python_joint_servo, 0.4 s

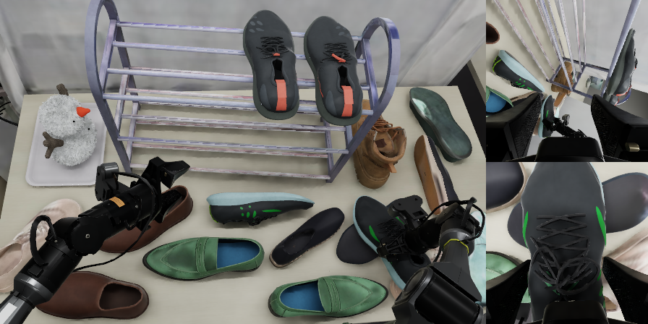R joints -45 96 -57 8 56 -65, 226 -474 91, 7 9 -99, 27 -96 -6, 95. L joints -29 75 -58 -44 24 -48, 308 55 322, 60 -65 -47, 43 -24 87, 68. Camera -3 6 1046, 43 -10 -90, -5 -99 9
right.servo_j([-0.790, 1.680, -0.987, 0.136, 0.974, -1.132])
right.gripper.move(0.095)
left.servo_j([-0.512, 1.303, -1.004, -0.763, 0.412, -0.840])
left.gripper.move(0.068)

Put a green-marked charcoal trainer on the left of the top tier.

right.servo_j([-0.784, 1.635, -1.000, 0.129, 1.007, -1.138])
right.gripper.move(0.054)
